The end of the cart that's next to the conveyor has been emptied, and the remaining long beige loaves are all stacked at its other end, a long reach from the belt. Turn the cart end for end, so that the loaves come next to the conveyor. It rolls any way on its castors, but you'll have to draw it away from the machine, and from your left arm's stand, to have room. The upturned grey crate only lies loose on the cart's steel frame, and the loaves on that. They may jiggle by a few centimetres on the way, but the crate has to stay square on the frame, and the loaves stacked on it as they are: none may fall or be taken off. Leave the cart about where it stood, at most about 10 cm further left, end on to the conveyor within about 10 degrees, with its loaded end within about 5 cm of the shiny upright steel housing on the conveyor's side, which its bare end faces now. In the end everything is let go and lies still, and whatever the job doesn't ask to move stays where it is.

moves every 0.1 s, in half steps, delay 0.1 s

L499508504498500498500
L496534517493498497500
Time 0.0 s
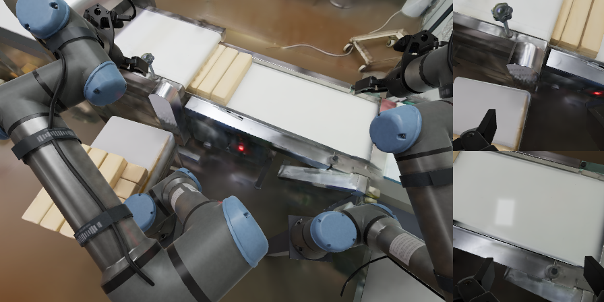C563 R611626365504587549600501491088 L431625381505587550600499491088

L497572537485498492500
L502614554474496490500
L513654563466496489500
L530692564458494492500
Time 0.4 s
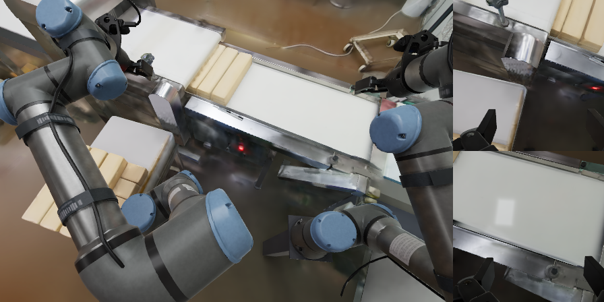C563 R611626365504587549600501491088 L431639388509591540600493493088

L551724555455496495500
L574750538452496501500
L594768508451496507500
L607776474450496515500
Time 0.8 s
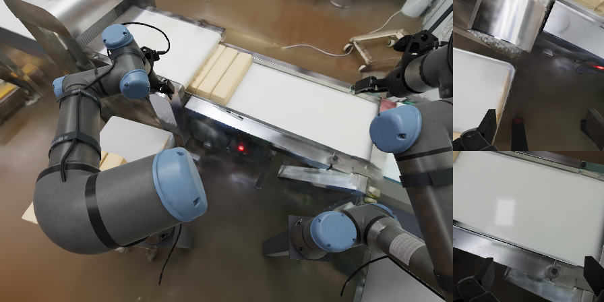C563 R611626365504587549600501491088 L441681397510599512599490498088

L610774437451498523500
L605760404456500531500
L591738377463502534500
L570710360469504537500
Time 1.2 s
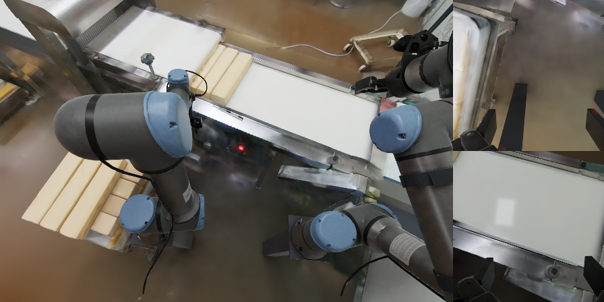C563 R611626365504587549600501491088 L461730385495598483600505501088

L548678356475508536500
L528642362481508535500
L513608381488508528500
L505576408493506523500
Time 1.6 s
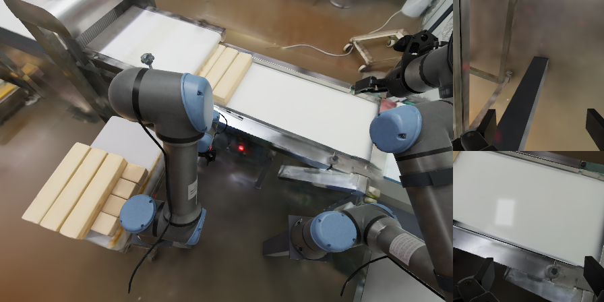C563 R611626365504587549600501491088 L469761360472591469596527494088

L500544443496504515500
L498518476497502507500
L499504494
hold
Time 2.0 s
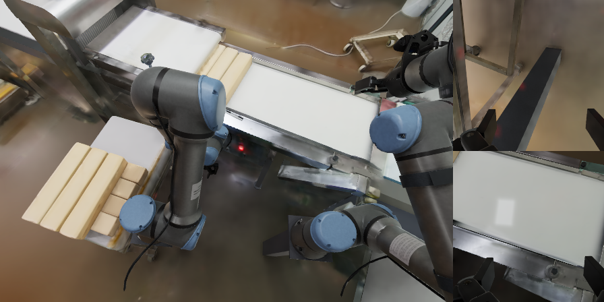C563 R611626365504587549600501491088 L470769350464587467593535491088

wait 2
L497506507502498502500
L493516523509494507500
L485534553520490515500
L479550580531486522500
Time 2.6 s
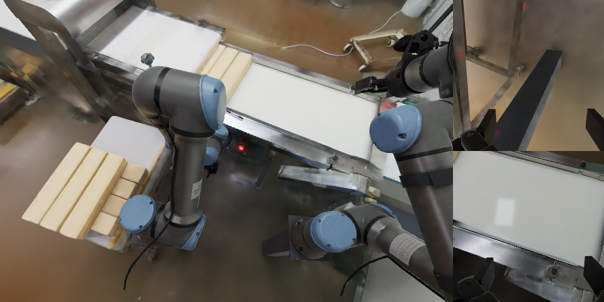C563 R611626365504587549600501491088 L469771353463588469593537494088

L472564601540480526500
L468572612549476529500
L465578618557470532500
L462582615565468531500
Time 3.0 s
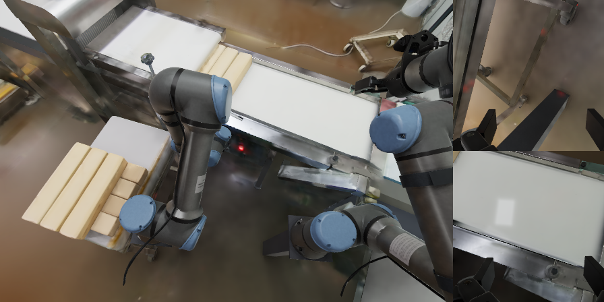C563 R611626365504587549600501491088 L464782371451586487584551518088

L461582609571466530500
L459580593575466527500
L459574577576466523500
L458566557576466519500
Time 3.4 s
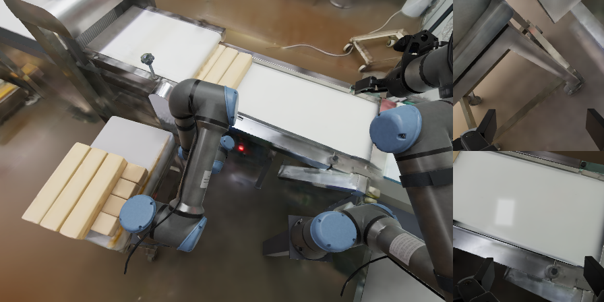C563 R611626365504587549600501491088 L456797390435575512566548558088

L461556536573470516500
L462548518568472512500
L466538503562476509500
L471530494552480507500
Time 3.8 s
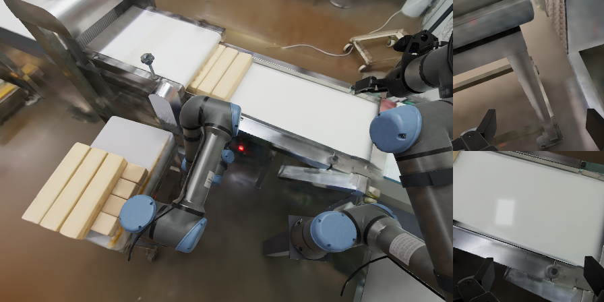C563 R611626365504587549600501491088 L450806397426561528551523583088

L478520491539486504500
L485512492525492502500
L493504497510496503500
hold
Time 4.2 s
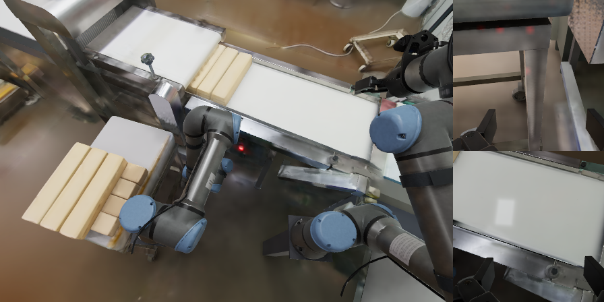C563 R611626365504587549600501491088 L445811396420549535541500591088

hold
hold
hold
L491504507502500500489
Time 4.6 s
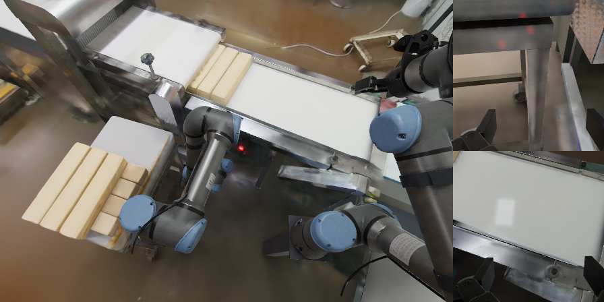C563 R611626365504587549600501491088 L445811395420549535540501591088

L481508511502500502489
L471514510501500504489
L469514509
L469514509501500504500
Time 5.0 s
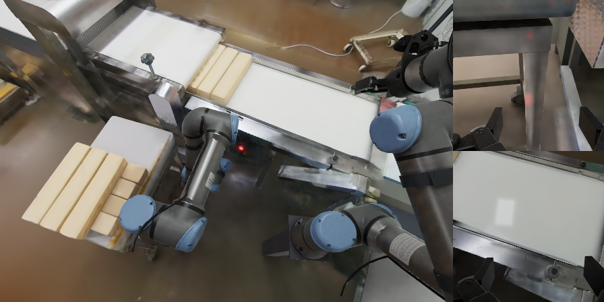C563 R611626365504587549600501491088 L442812397419547536541500591077

L469514509503498504500
L471514508503498506500
L479510505
L479510505501500504488
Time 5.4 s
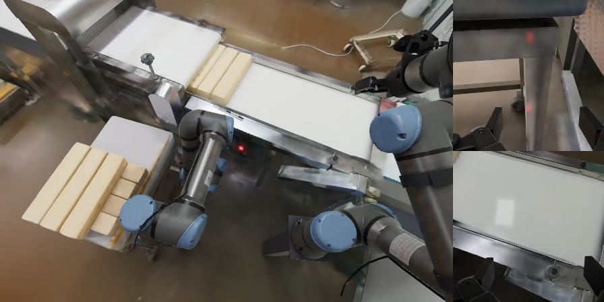C563 R611626365504587549600501491088 L437814399418545536540499592077

L477512505500500502488
L469516509501500504488
L471516508
L471516510501498504500
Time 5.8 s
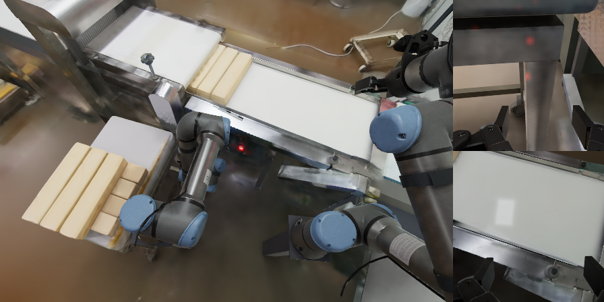C563 R611626365504587549600501491088 L432816401417543537540500592065

L471514508
L473512508501498504500
L479510505
L481510505501500504488
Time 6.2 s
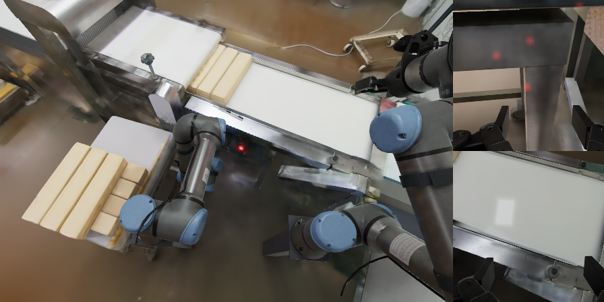C563 R611626365504587549600501491088 L428818403416541536539500592065

L480508503500500502488
L480508503500500502488
L482506503
L484508504
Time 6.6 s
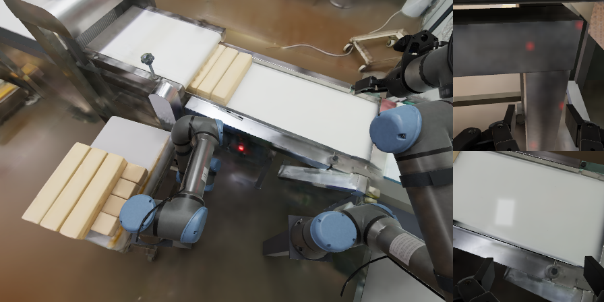C563 R611626365504587549600501491088 L424819404416539536540500592052

L484508502500500502500
L486506502
L486506500
L488504502
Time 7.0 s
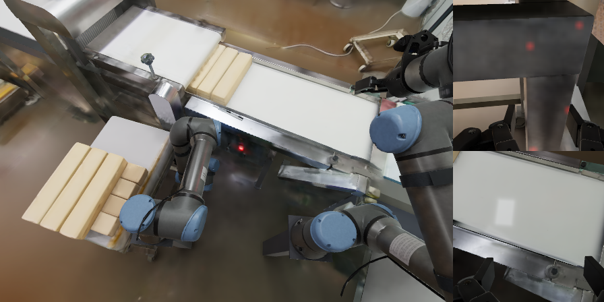C563 R611626365504587549600501491088 L422820405415538537540500592052

L490506501
L492504501
L492506499
L492504499500498502500
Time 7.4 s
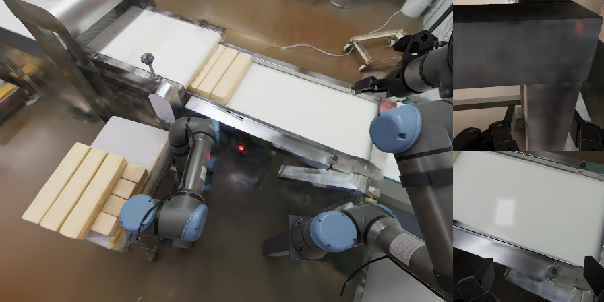C563 R611626365504587549600501491088 L421820406415538537540500592052

L492504499
L492504501
L494506499
L494504499
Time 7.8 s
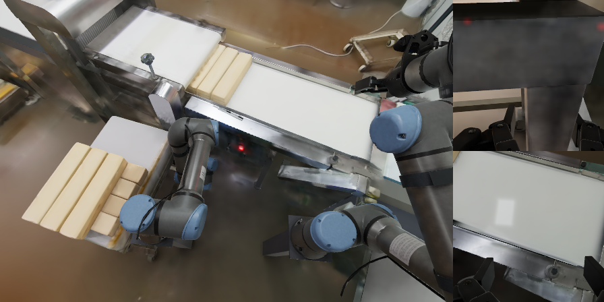C563 R611626365504587549600501491088 L419821406415537536539500592052

L494504499
L494504501
L494504501
L494504499
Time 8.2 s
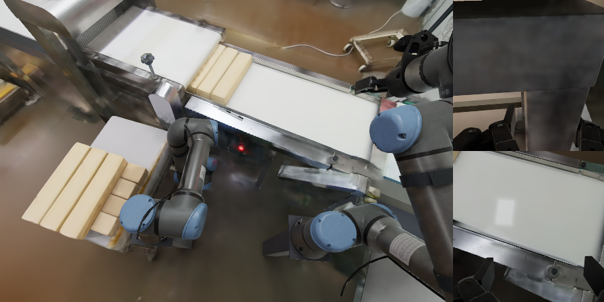C563 R611626365504587549600501491088 L418821406415537536539500592052

L494504499
L494504499
L494504499
L496504499
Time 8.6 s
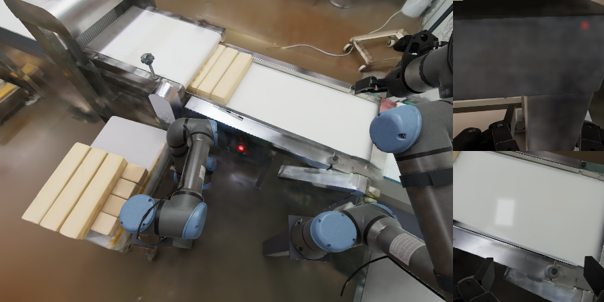C563 R611626365504587549600501491088 L418821407415537536539500592052

L498504498
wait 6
L496500501
L492500501
L490500499
L488500498
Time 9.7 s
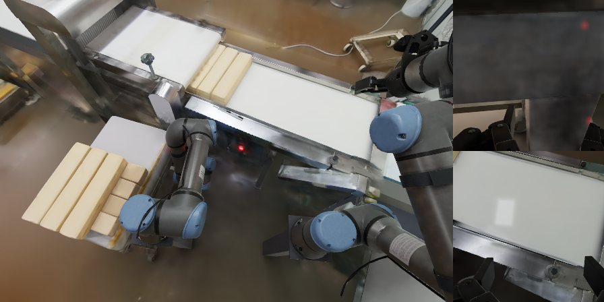C563 R611626365504587549600501491088 L416822407415538536539500592053

L487500496
L485500494500498502500
L483500494
L481500493
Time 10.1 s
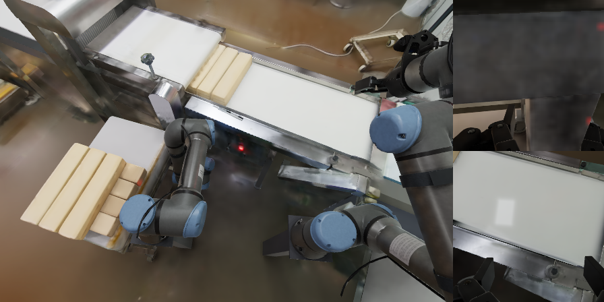C563 R611626365504587549600501491088 L415822407415538536539500592053

L477500493500496500500
L477500493
L477500493
L477498493500498500500
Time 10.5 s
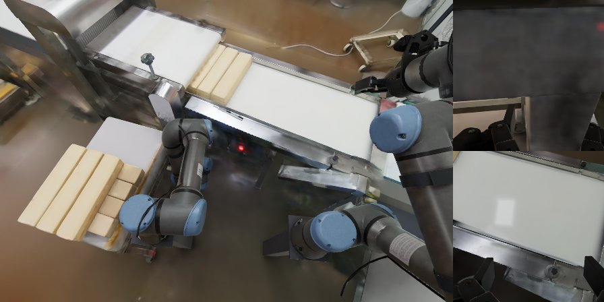C563 R611626365504587549600501491088 L411822406414537535538500593053

L476500491500496500500
L475500492
L476500491
L476500491498498502500
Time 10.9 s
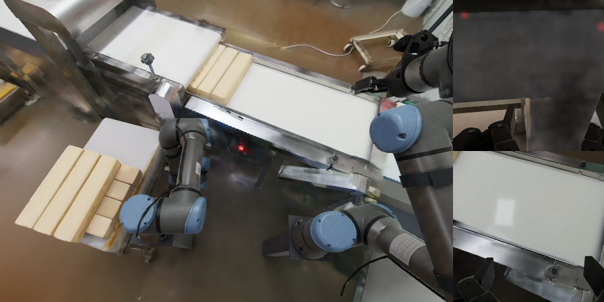C563 R611626365504587549600501491088 L407822405414537534536499593053

L476500491
L475500492500496500500
L475500492
L476500491500496500500
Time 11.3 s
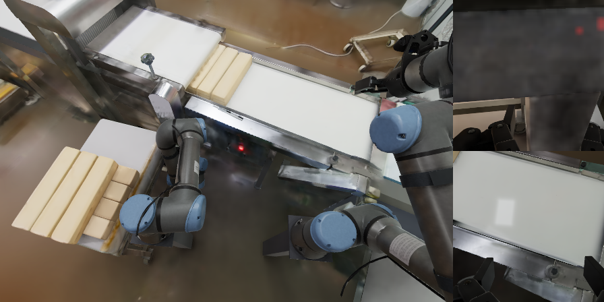C563 R611626365504587549600501491088 L403822404413537533535500594053

L483498494
L481498495
L479498495500496500500
L475500494
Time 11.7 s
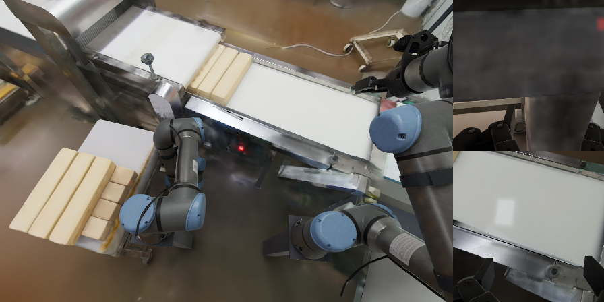C563 R611626365504587549600501491088 L400822404413537532535500594053

L476500491
L477498493
L476498491500496502500
L476500491
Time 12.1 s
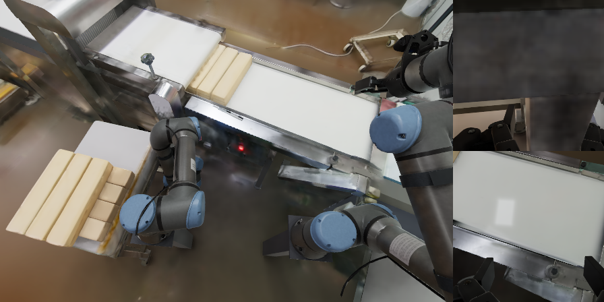C563 R611626365504587549600501491088 L396822403412537531533500594053

L476500491
L475500492
L477500493500496500500
L477500493
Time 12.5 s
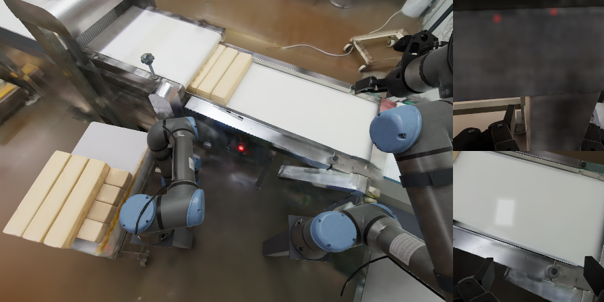C563 R611626365504587549600501491088 L392822402412537530532500595053

L477500493
L481498495
L481498493500496500500
L481500493
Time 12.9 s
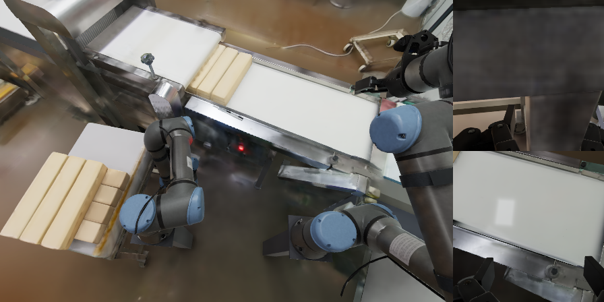C563 R611626365504587549600501491088 L389822402411537528531500595053

L475500492
L475498494
L477498493500496500500
L477500493
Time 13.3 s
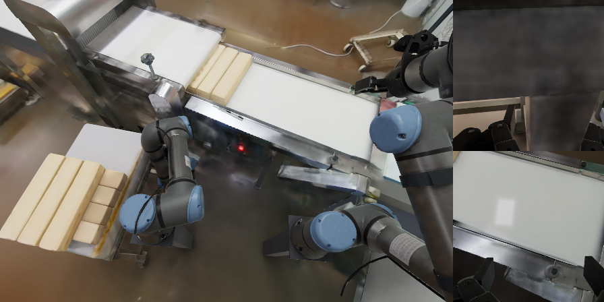C563 R611626365504587549600501491088 L385822401411537527529500596053

L477500493
L475498494
L477498493500496500500
L476498491
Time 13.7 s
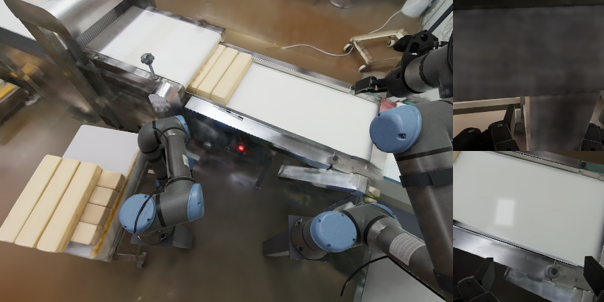C563 R611626365504587549600501491088 L381822400411537526528500596053

L477500493
L475498494500496502500
L481498495
L483498492
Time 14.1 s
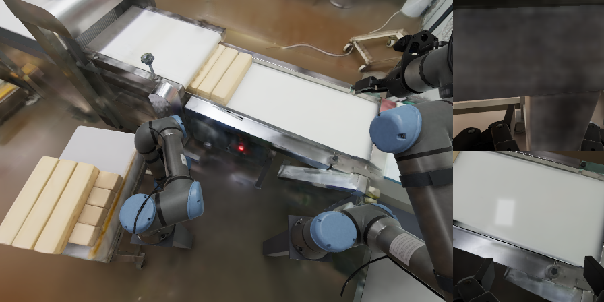C563 R611626365504587549600501491088 L377822399410537524526500596053

L481500493
L476500491500496500500
L476500491
L500500500500500500500
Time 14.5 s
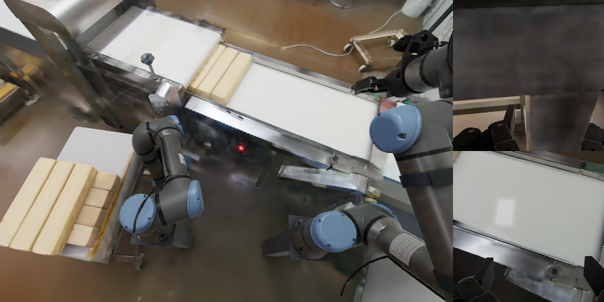C563 R611626365504587549600501491088 L375822399410537524526500597053

L500500500
L519498503
L512498500
L508500503
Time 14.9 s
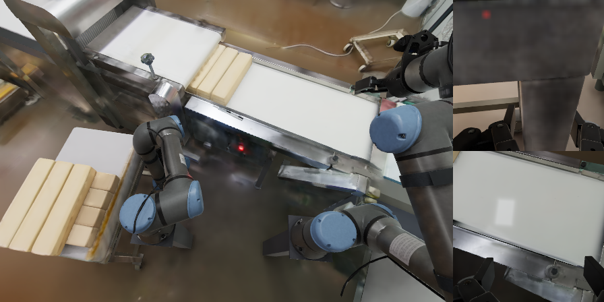C563 R611626365504587549600501491088 L375822399410537524526500597053

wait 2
L496498499
L492498497
L487498496
L487500496
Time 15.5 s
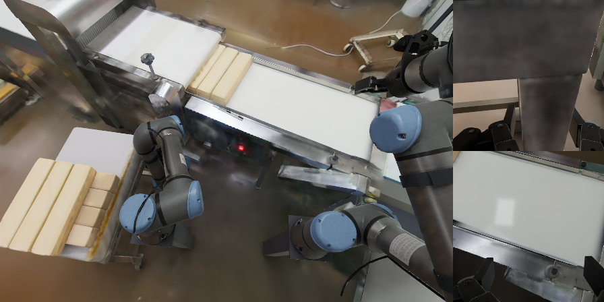C563 R611626365504587549600501491088 L375822399410537524526500597053

L487500496500498500500
L487500496
L485500496
L485498496500498500500
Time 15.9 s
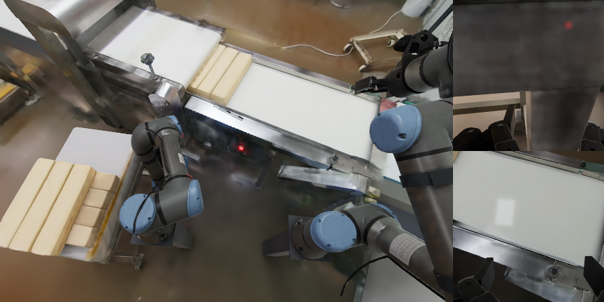C563 R611626365504587549600501491088 L373822398410537523525500597053

L483498492
L483498492
L481498493500496500500
L483498492
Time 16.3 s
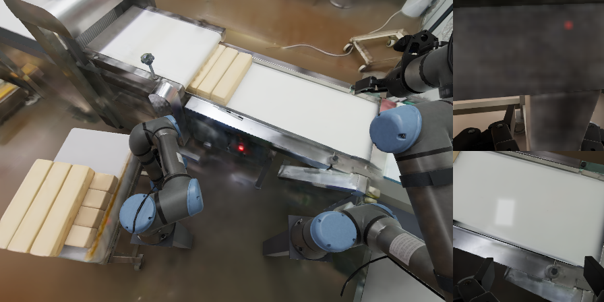C563 R611626365504587549600501491088 L370822398410537523524500597053

L480498491
L476498489
L476498489500496500500
L478500487
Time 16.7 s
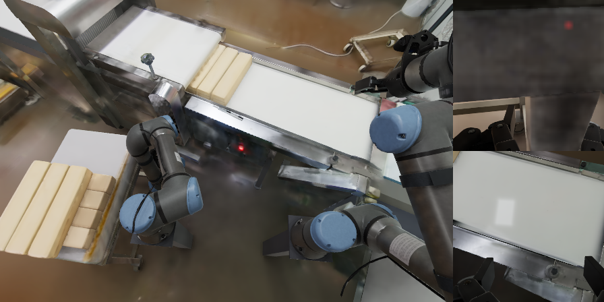C563 R611626365504587549600501491088 L367822397410537522523500597053

L478500489
L476498489
L476498489498496502500
L478500487
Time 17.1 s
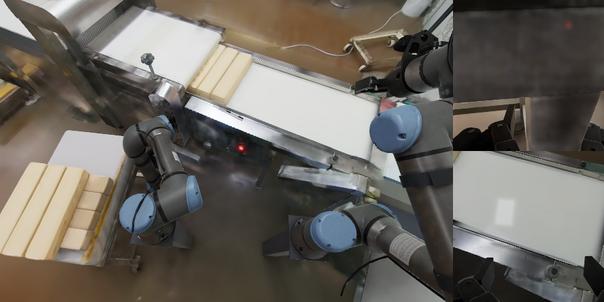C563 R611626365504587549600501491088 L363822395409537521522500598053

L478500487
L478500487
L478500489500498500500
L480500489
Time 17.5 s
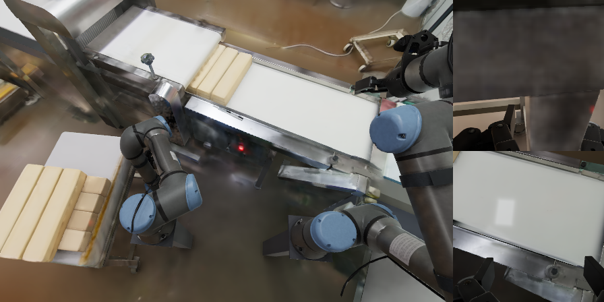C563 R611626365504587549600501491088 L360822394409537519521501598053

L480500489500496500500
L480500487
L478500487
L478498487
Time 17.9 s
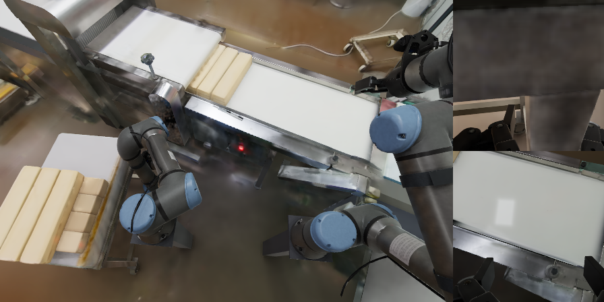C563 R611626365504587549600501491088 L356822392409537518520500598053

L478500487500496500500
L478500485
L478500485
L478500487
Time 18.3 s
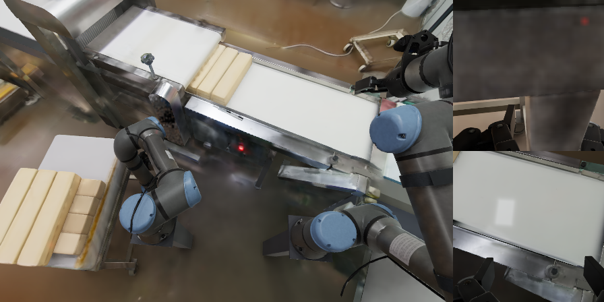C563 R611626365504587549600501491088 L352822391409537517519500598053

L480500487
L480500487
L478500485500496500500
L482500486
